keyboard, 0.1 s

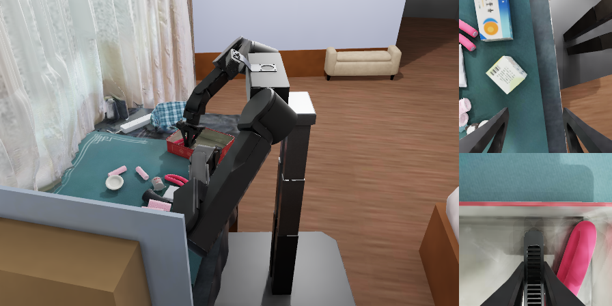R -178 1007 1542, -21 91 -36, -86 0 50, 20. L -61 918 1133, 7 96 25, 95 1 -30, 61. Base. Camera 1035, 0 56 83, 100 0 0

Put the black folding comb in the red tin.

R> z19
